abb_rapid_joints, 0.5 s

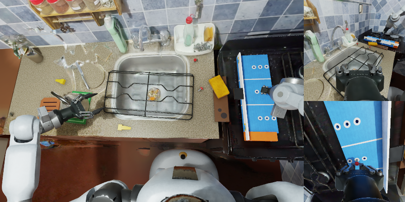R joints -102 -42 36 116 -29 10 -33, 455 -394 438, 38 -13 -92, 24 97 -3, 14. L joints 149 -27 -111 -106 -59 13 66, 363 371 605, 51 -72 -47, -82 -57 0, 76. Camera 148 7 1363, 26 16 -95, 3 -99 -16
T_ROB_R: MoveAbsJ [-102.4,-41.5,35.6,116.1,-29.4,9.9,-32.8], vmax, fine, tool0;
T_ROB_R: g_MoveTo 14.4;
T_ROB_L: MoveAbsJ [148.6,-27.1,-110.7,-106.1,-59.2,12.9,66.0], vmax, fine, tool0;
T_ROB_L: g_MoveTo 76.2;

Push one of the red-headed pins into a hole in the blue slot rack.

T_ROB_R: MoveAbsJ [-102.5,-40.8,34.5,118.5,-32.5,5.1,-33.4], vmax, fine, tool0;
T_ROB_R: g_MoveTo 0.0;
T_ROB_L: g_MoveTo 76.9;
